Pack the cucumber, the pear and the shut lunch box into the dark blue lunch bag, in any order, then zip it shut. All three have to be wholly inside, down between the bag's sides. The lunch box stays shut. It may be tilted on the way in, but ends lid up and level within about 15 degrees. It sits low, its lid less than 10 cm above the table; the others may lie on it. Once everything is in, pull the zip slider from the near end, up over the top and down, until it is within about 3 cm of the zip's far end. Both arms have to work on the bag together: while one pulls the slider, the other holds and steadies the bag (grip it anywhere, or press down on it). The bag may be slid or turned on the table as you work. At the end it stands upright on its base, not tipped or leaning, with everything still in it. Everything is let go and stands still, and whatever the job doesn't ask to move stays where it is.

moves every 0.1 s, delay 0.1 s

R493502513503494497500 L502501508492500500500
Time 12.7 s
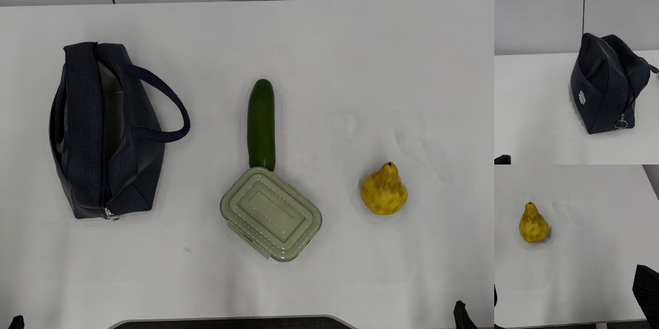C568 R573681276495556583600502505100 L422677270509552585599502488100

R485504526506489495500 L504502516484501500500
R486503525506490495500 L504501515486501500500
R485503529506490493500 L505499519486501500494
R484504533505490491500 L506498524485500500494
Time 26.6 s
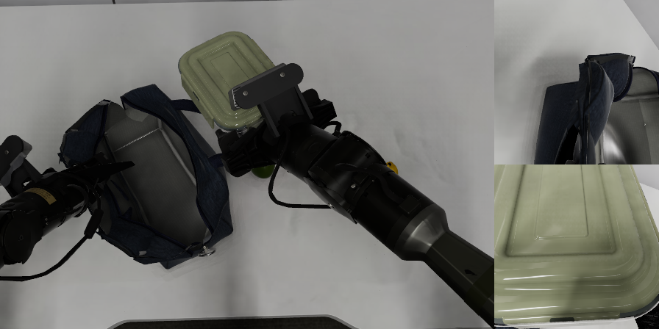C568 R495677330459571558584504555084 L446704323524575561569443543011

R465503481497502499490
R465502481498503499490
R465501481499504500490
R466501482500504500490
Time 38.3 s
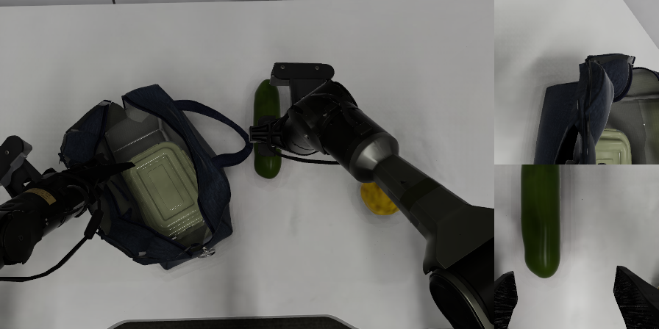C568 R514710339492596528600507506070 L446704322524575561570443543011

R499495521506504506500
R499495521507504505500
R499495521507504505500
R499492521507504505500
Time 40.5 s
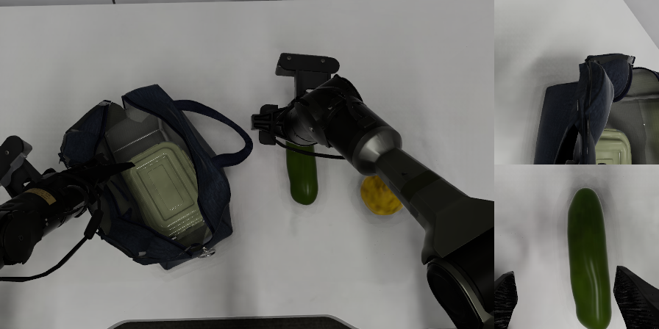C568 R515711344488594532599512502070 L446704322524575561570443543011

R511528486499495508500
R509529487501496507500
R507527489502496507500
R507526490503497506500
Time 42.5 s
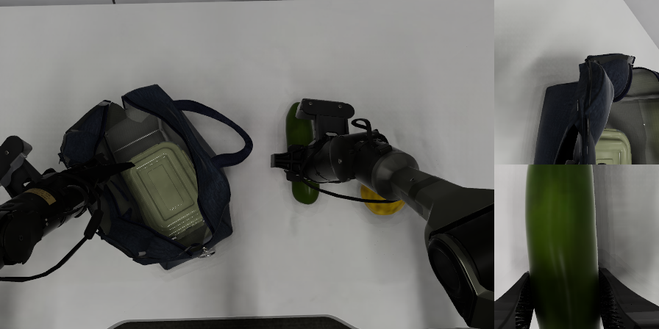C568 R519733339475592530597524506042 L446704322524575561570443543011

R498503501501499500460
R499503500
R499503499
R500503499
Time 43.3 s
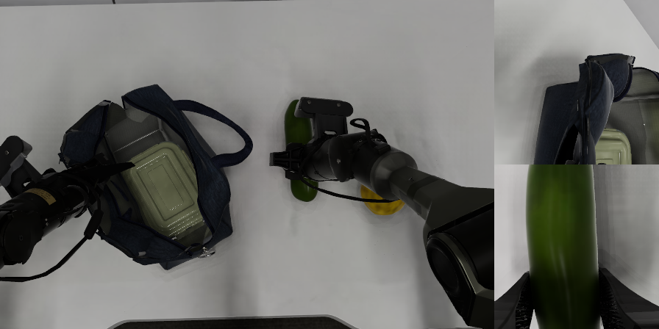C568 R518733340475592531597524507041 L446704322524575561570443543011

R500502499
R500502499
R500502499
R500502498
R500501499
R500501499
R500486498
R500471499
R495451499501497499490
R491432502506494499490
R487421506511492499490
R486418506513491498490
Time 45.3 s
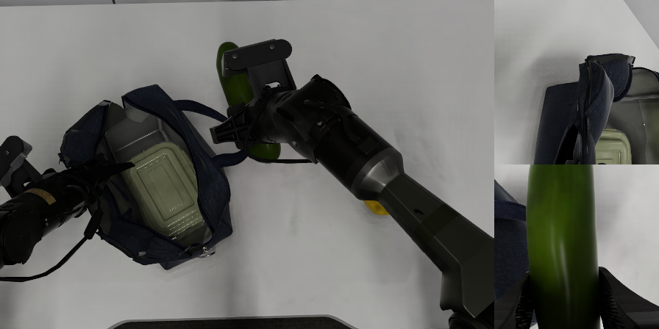C568 R495686335473587541591508542041 L446704322524575561570443543011

R479483492504496496490
R474484491504495496490
R468484489504494495490
R477485492504496497490
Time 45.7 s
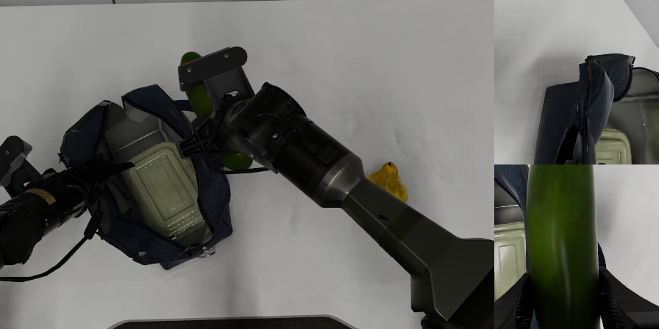C568 R483685330475589539586501550041 L446704322524575561570443543011

R479491491501499499490
R477496490499502500490
R471500488497503501490
R480496491498503501490
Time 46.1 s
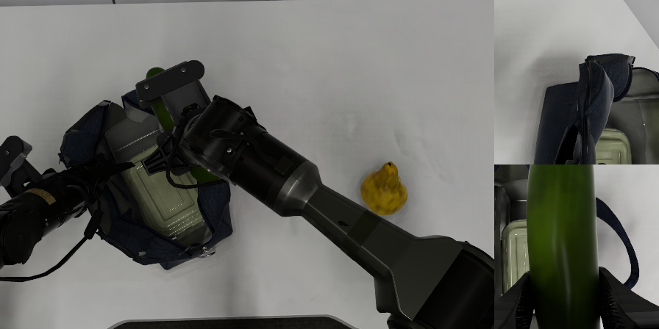C568 R475688327477590537586501551041 L446704322524575561570443543011

R485503493497502501490
R486511493494502502490
R488510495494502502490
R490516494493502502490
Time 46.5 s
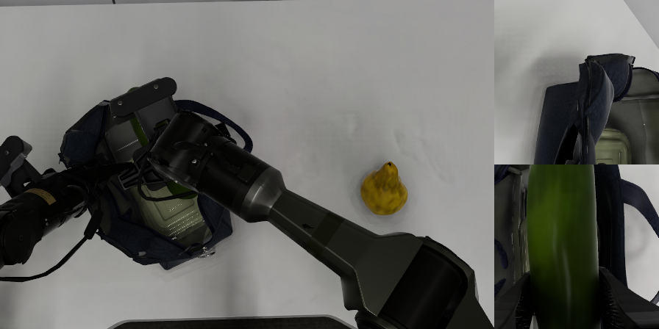C568 R470695324478593531586503551041 L446704322524575561570443543011

R490519494492502502490
R493512497494502503490
R492511498496502505490
R491507498499501507490
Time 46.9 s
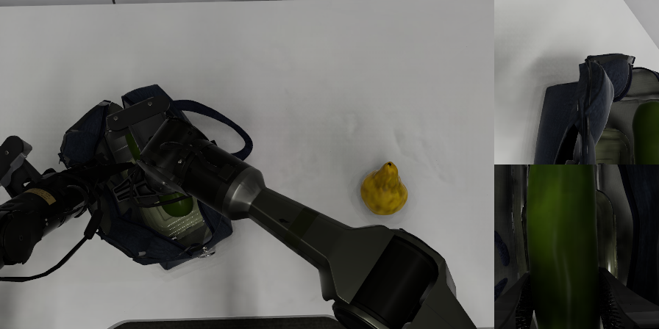C568 R467705320480595522586507550041 L446704322524575561570443543011

R493503500501501506490
R494503499501501505490
R495501498501502505490
R496504496500502505490
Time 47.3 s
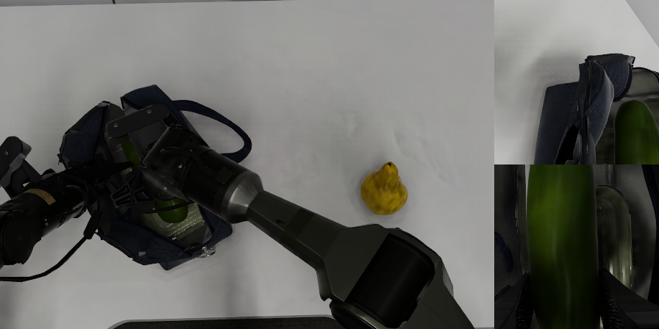C568 R465708320475594523586511551041 L445704322524576561569443544011

R496506495499502504490 L501498501
R497509493498502502490 L501498501
R497512491497502502490 L501498501
R497514489497502502490 L501499501
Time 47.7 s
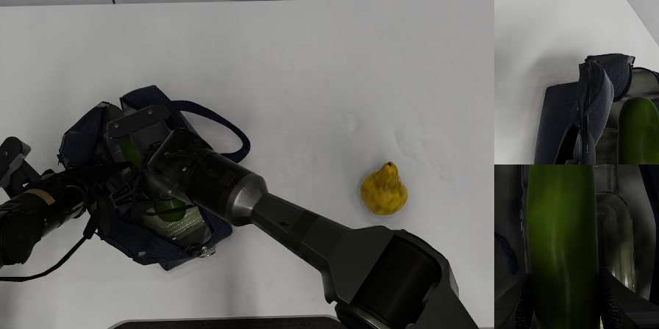C568 R465707320473593524585512551041 L445704322524576561569443544011

R497516488496502501490 L501499501
R497519486496502501490 L501499501
R498520486495503500490 L501499500
R500520488495503499517
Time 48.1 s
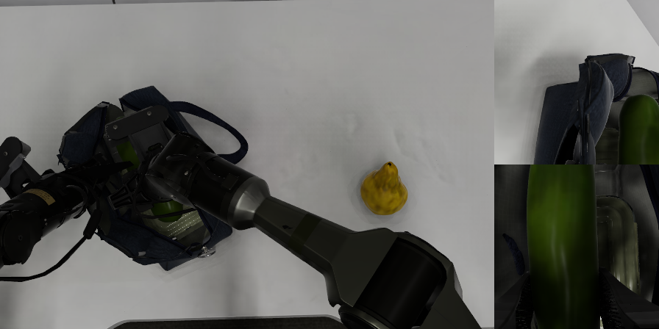C568 R463707320469592526584514552041 L445704322524576561569443544011

R502522488494503498517
R503522489494504498515
R503522489494504498500
R502521489494504498500
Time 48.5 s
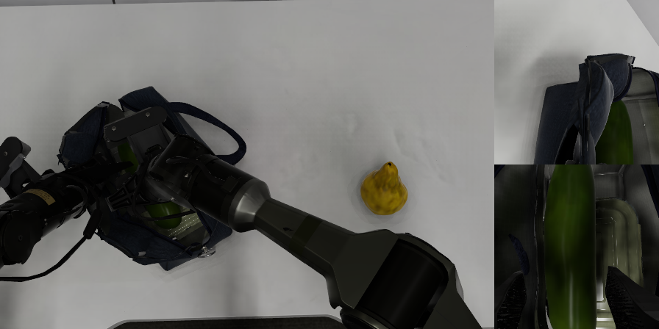C568 R463706320468591526584514553057 L445704322524576561569443544011

R502522489494504497500
R503522489493504497500
R503522489493504497500
R503522488493504497500
R503522489493504497500
R503522489493504497500
R503522488493504497500
R503522489493504497500
R503522489494504497500
R503522489493504497500
R503522489493504497500
R503522488493504497500
R503522488493504497500
R503522489493504497500
R503522489493504497500
R500500500500500500500
hold
R500502499
R500502499
R500503499
R500502499
R500502499
R500503499
R500503499
R499507500498502501500
R498512501496503502500
R497516502494504503494
R496519503493505504494
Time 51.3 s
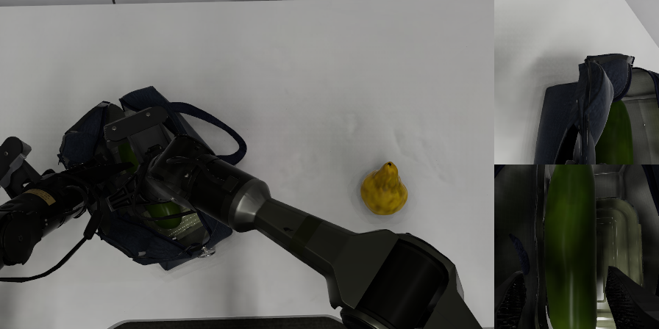C568 R463706320468591525584515552055 L446704322524575561569443544011

R496520501494504503500
R497521500495503502478
R499522500496502500478
R499522499496501500488
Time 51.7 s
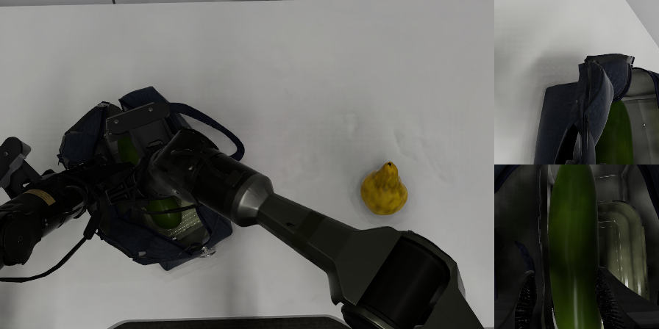C568 R462705321465591524585519550031 L445704322524576561569443544011

R499522499496501500500
R499522499496502500500
R499523499496502499500
R499523498496502499500
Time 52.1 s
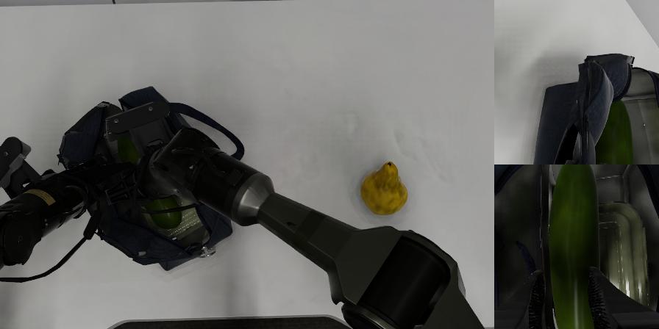C568 R462705321465590524584519550030 L445704322524576561569443544011

R501523495496502499500
R503523493496502499500
R504523491496502499500
R505523489496502498500
R507524486495502498500
R508524483495502497500
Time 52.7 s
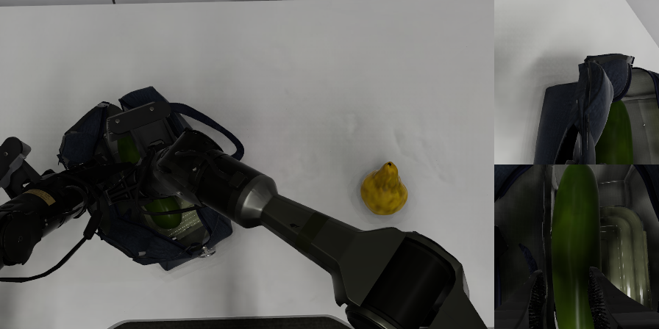C568 R461704321461588526583521551030 L446704322524576561569443544011

R508524484494503496500
R507525485493503495523
R507525485492503495523
R507525486492504495512
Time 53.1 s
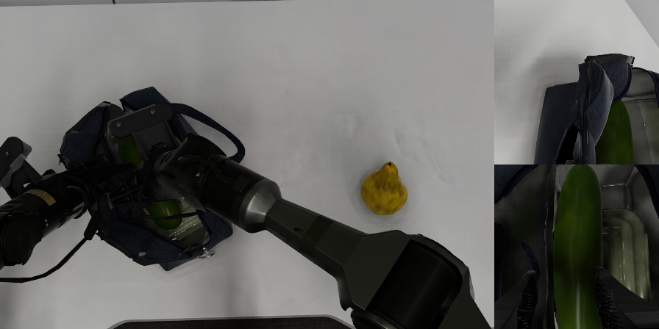C568 R462704321461588527583520552052 L446704322524575561569443543011

R507525486492504495500
R507525485492504495500
R508526485492504495500
R508526485492504495500
R507525486492504496500
R507525486492504496500
R507525486492504496500
R507525486492504495500
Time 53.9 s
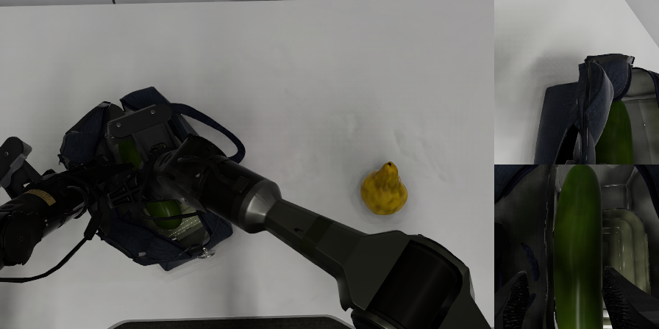C568 R462704321461588527583520553052 L446704322524575561569443543011

R507525486492504495500
R507525486491504495500
R508526485491504495500
R508526485491504495500
R508526485491504495500
R508526485491504495500
R508526485491504495500
R508526485491504495500
R500500500500500500500
hold
R501503499
R501503498
R501503498
R501503498
R501503498
R501503499
R501503499
R504503500498501497513
R507504501496502495513
R510504502495502493519
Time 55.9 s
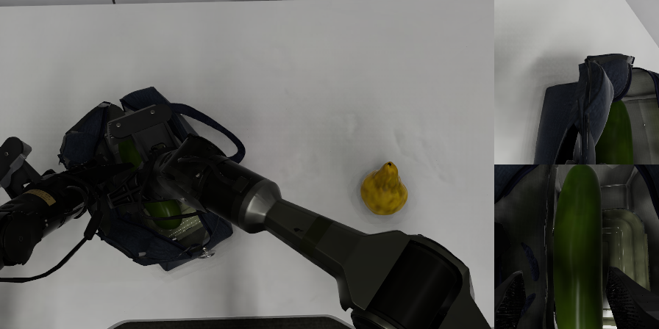C568 R462705320462589527583520552064 L446704322524576561569443544011

R513504503495502492513
R514503504495503491519
R515500505495503492513
R511500505496503494506
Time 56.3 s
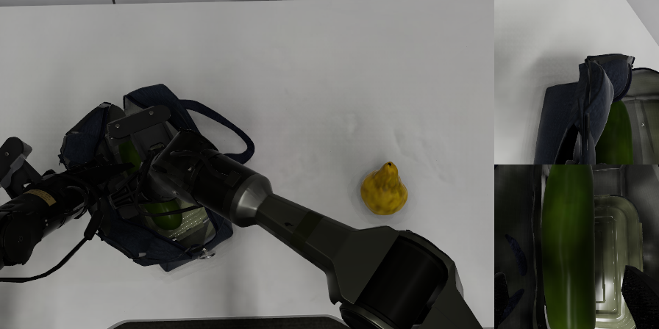C568 R465710319472594520585514551088 L446704322524576561569443544011

R507495507499502497500
R503493508501502499500
R502493507502501499500
R501493507
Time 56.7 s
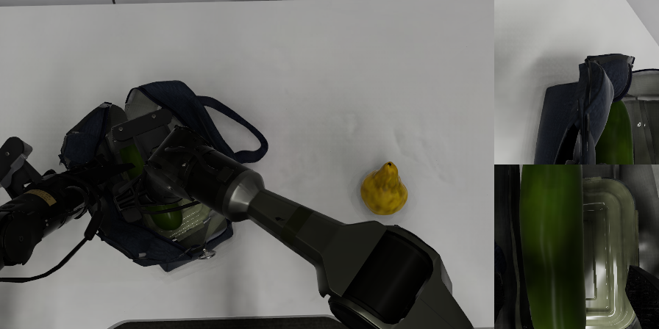C568 R466712320476596518586512549089 L446704322524576561570443543011

R501494506
R501496506502501499500
R500496505
R499495505
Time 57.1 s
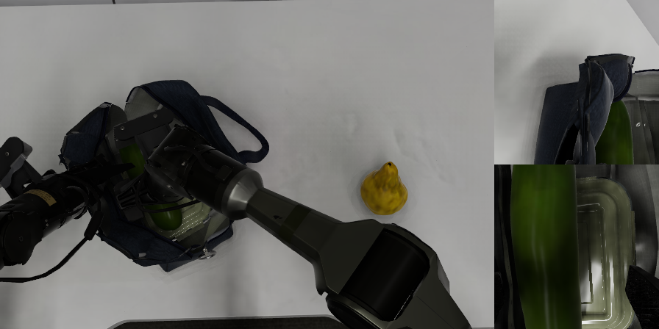C568 R467714321478596518587511548089 L446704322524576561570443544011

R499493504
R499492503
R498491503
R499491502
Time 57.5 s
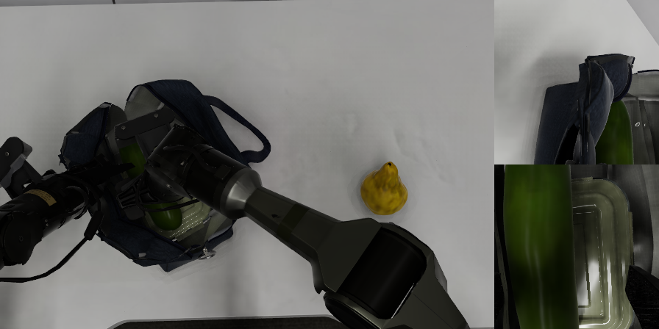C568 R467714321479596518587510548089 L446704322524576561570443544011

R499491502
R499492502
R499492502
R499493502
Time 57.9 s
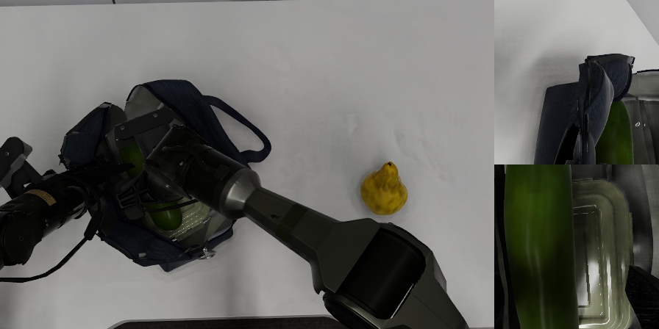C568 R467714321479596519587510548089 L446704322524576561570443544011

R499494502
R500495502
R500496501
R501497501
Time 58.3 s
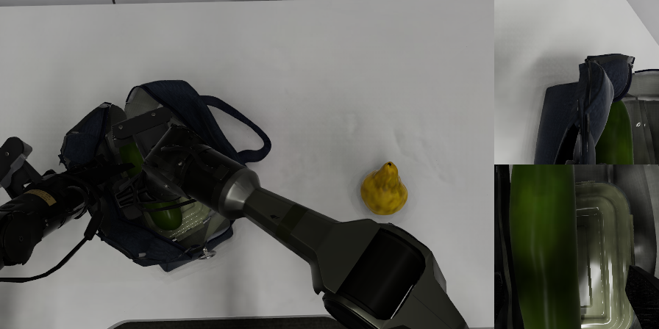C568 R466713321478596519587510549089 L446704322524576561570443544011

R501498501
R501499502
R502500501
hold
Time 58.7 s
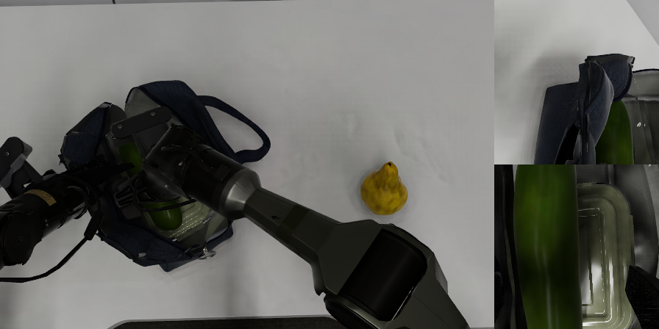C568 R466712321478596519587510549089 L446704322524576561570443544011

hold
hold
hold
hold
R498502499500500500481
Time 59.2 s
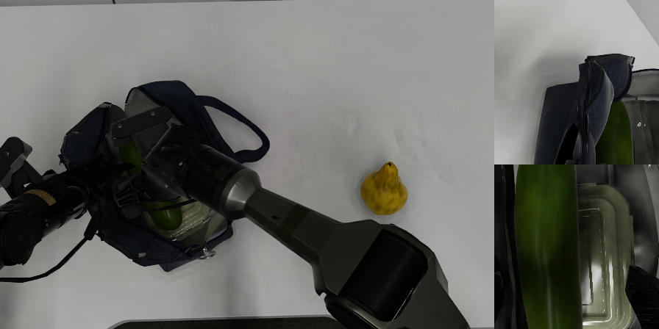C568 R466712321478596519587510549089 L446704322524576561570443544011

R495502498499499501481
R492502497499499502474
R490502496499499503483
R491502497499500503471
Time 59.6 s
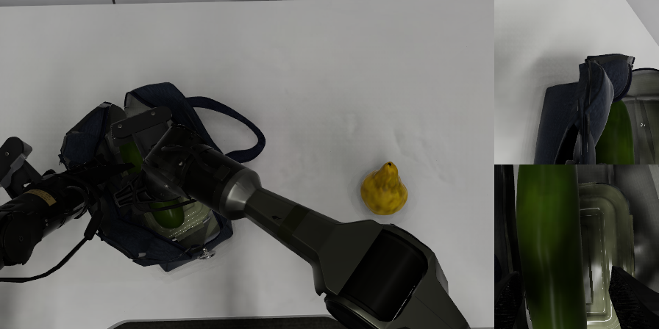C568 R465712321477595519587511549050 L446704322524576561569443543011

R492502498499500502479
R494503498499500502489
R495503499499500501493
R495503498499500501493
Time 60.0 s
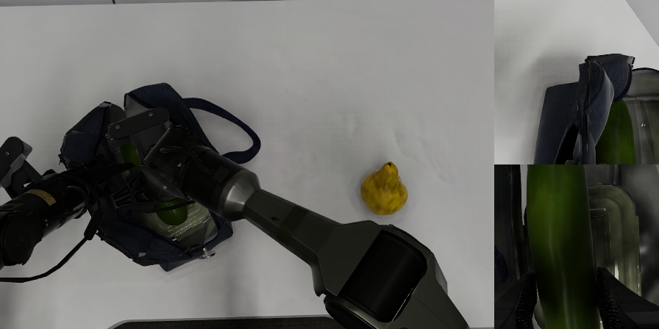C568 R465712320476595519586512549041 L446704322524576561569443543011

R496503498499500501493
R498503495
R499502492
R501502490
R503502488
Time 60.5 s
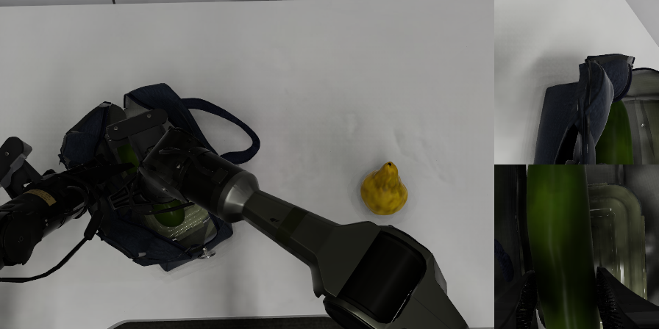C568 R464712319475595519586513549041 L446704322524576561569443543011

R505502488499500499504
R505501489
R505501491
R504501494500500499515
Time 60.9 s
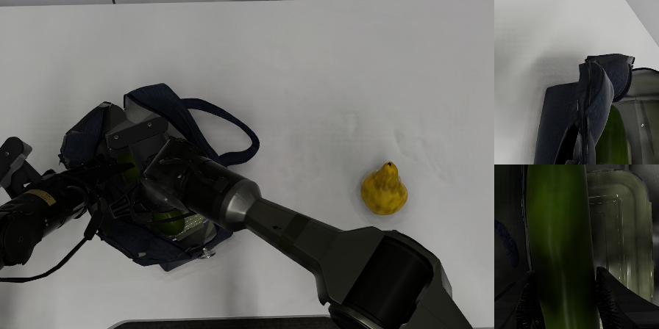C568 R464712316475595519586513549041 L446704322524576561569443543011

R504501495500500499515
R504501497500500499509
R503499499
R503499499
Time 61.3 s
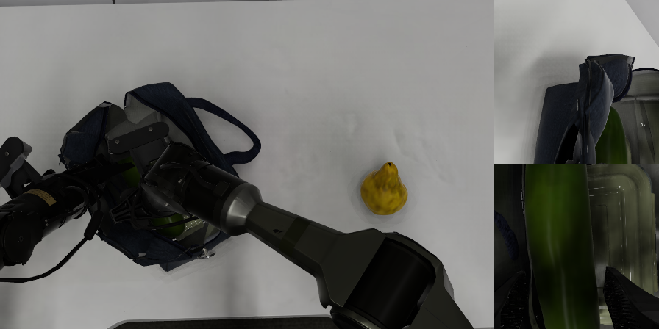C568 R465713315475595519586513549054 L446704322524576561569443544011

R503499499
R502499499
hold
hold
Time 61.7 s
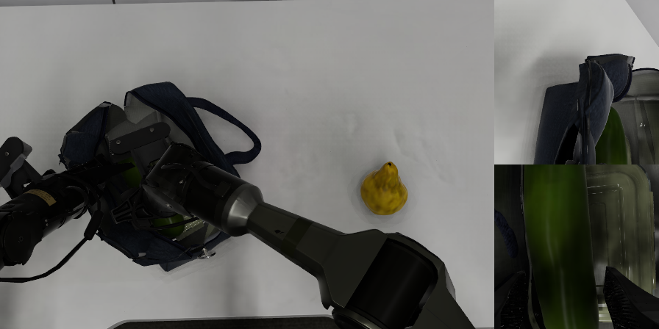C568 R465713315475595519586513549054 L446704322524576561569443544011

hold
R506485501
R511470501
R518457505504500499500
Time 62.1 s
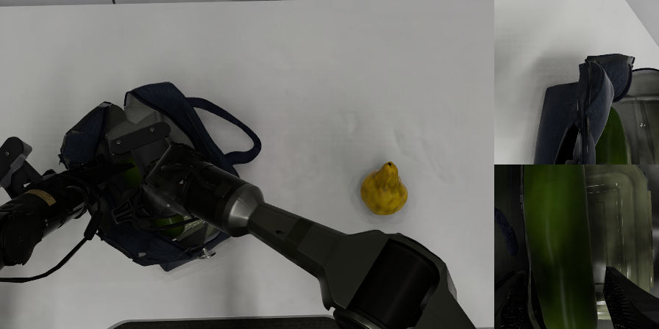C568 R466710314476595518586512549054 L446704322524576561569443544011

R521450510508500499500
R528447517513501501515
R534446521515501502515
R541460516511501502519
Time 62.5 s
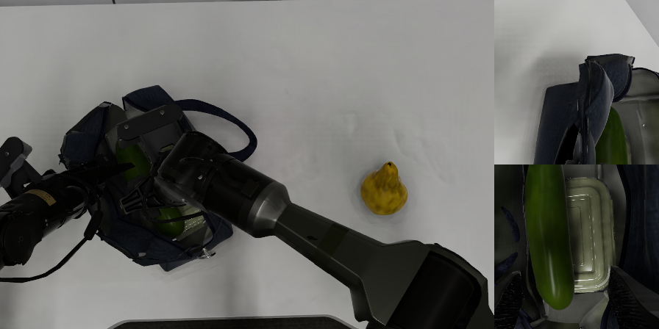C568 R474693317475593528586508550068 L446704322524576561569443544011

R543475511508500502512
R543487506505499501506
R542495502503499501500
R542500499502499500500
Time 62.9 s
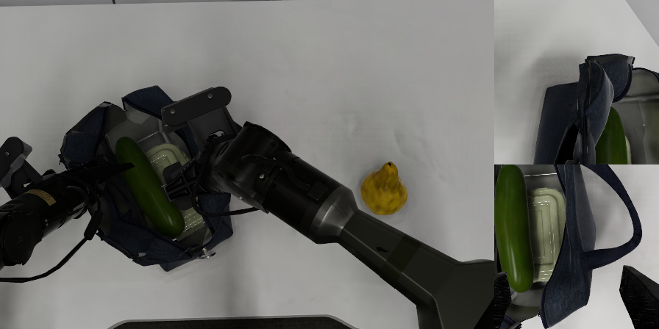C568 R491687319475590535587505550079 L446704322524576561569443544011

R542503497
R529502498
R528502498501501501500
R531502497
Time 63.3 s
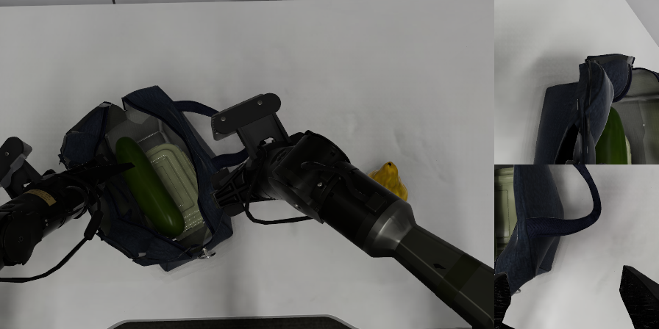C568 R501688317476590535587504550079 L446704322524576561569443544011

R538504496501502501500
R528502498
R528503498502502502500
R532504498502503502500
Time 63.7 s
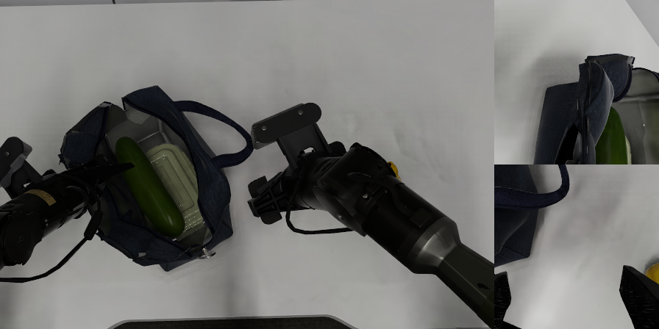C568 R512689315477590536588503548079 L446704322524576561569443544011

R539505497503504502500
R528503499502503501500
R528506499502504501500
R531509500502505501500
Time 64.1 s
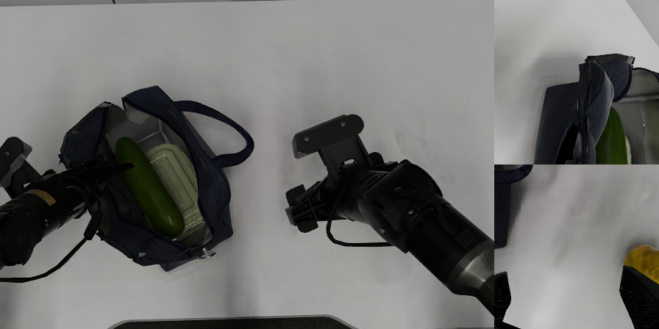C568 R525692314479590539590502544079 L446704322524576561569443544011

R538512499501507501500
R527508501501505501500
R526511502500505500511
R529515503500506500511
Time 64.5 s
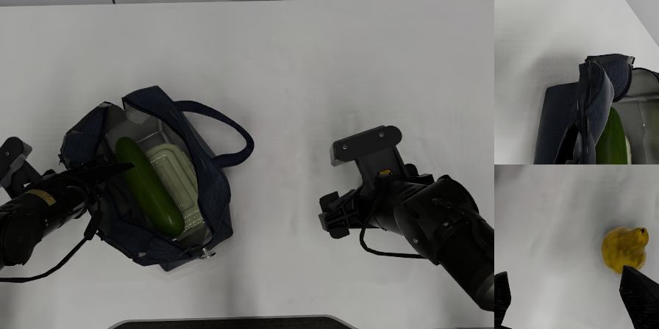C568 R536696313482590540593502538087 L446704322524576561569443544011

R533518502499508499506
R526514502500506500500
R521512503500505500508
R518511504500505500508
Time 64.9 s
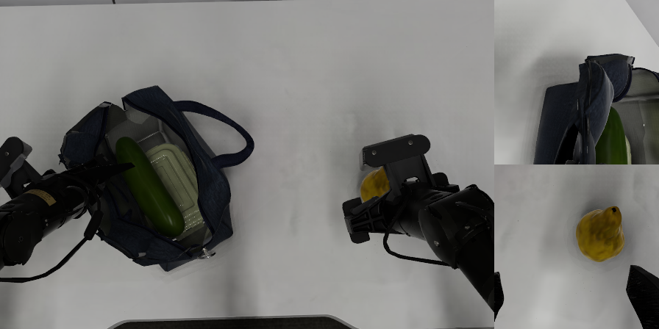C568 R544701313486591539595501532094 L446704322524576561569443544011

R517510504499505500500
R515509504499505500500
R512508504499504500500
R510508503499503500500
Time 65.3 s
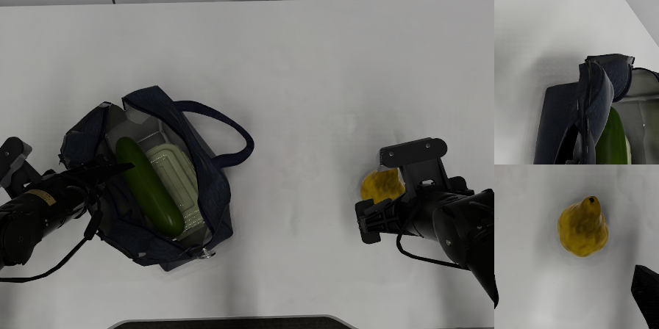C568 R550703313489591539596500527098 L446704322524576561569443544011

R508508503
R508508503499502500500
R507508503
R507507503498503501500
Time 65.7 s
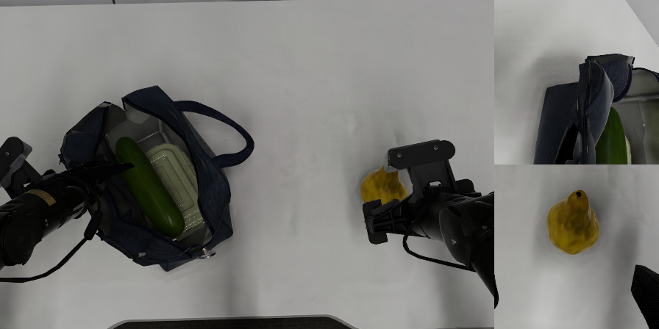C568 R552705313491592539597499525098 L446704322524576561569443544011

R505506503
R503504503
R501503503
R500503503
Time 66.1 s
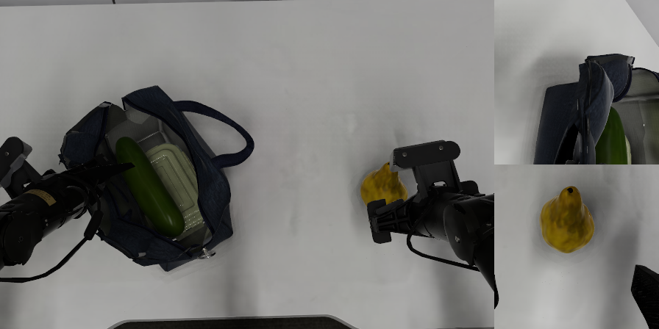C568 R554706313491592538597500523098 L446704322524576561569443544011

R500503503
R500502503
R500501503
R500500502
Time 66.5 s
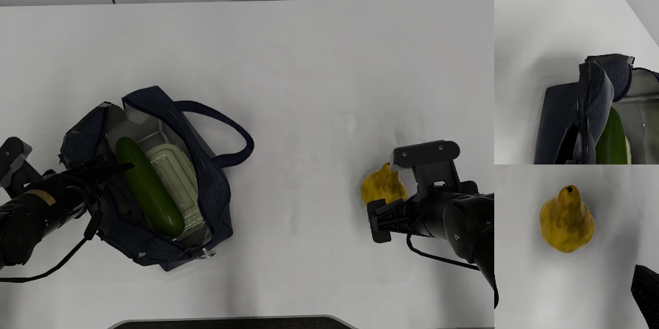C568 R554707313491592537597500523098 L446704322524576561569443544011

R500499502
R500499502
hold
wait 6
R499513507499500499500
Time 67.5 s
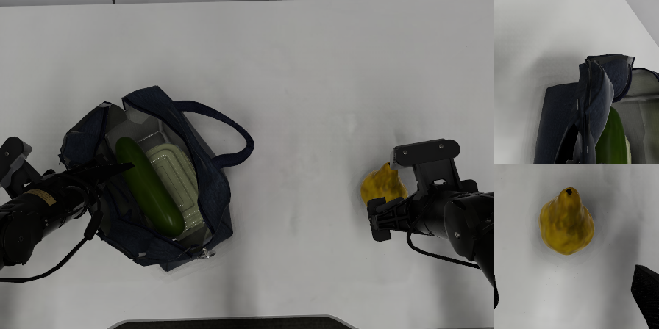C568 R554707314491592537597501523098 L446704322524576561569443544011

R498526514
R498528516498500499500
R498531516
R498531515498501499500
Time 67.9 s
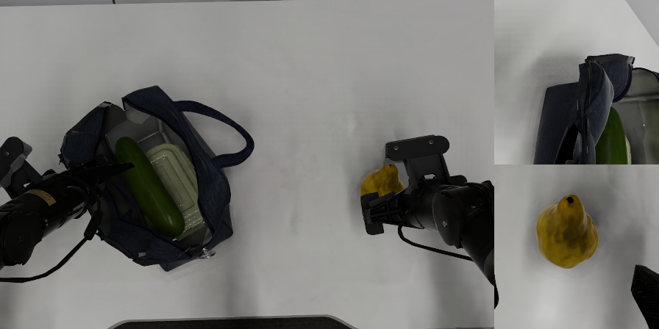C568 R553715318491593535597501523098 L446704322524576561569443544011

R498526514
R499522511
R499519509
R499517508
